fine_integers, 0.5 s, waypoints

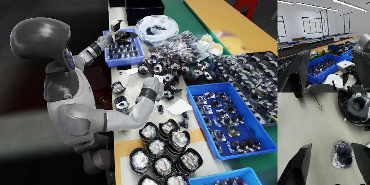R 347 26 66, 21 36 -91, 87 -50 0, 56. L 297 242 290, 50 -81 30, -82 -56 -13, 56. Camera 105 -407 697, 21 61 -77, 94 -33 0
34695,2568,6579,-24859,-14447,-5495,5602,29727,24188,29044,12841,-8329,18952,5597

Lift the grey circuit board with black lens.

36035,-1430,6597,-26505,-12516,-5183,5728,29723,24186,29024,12864,-8338,18941,5666
